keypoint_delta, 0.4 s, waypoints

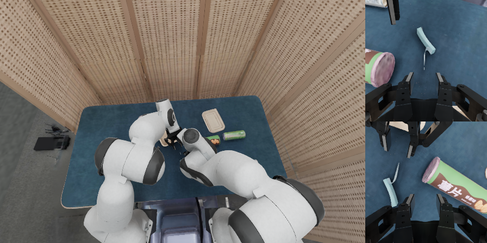R 68 982 330, 9 98 15, 72 -17 68, 36. L -29 1042 373, 25 82 -52, -90 0 -44, 36. Camera 1108, 0 88 47, 100 0 0

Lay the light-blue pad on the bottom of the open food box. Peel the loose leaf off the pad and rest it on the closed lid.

R487508448490499495476506497 L500500500496500498504500502
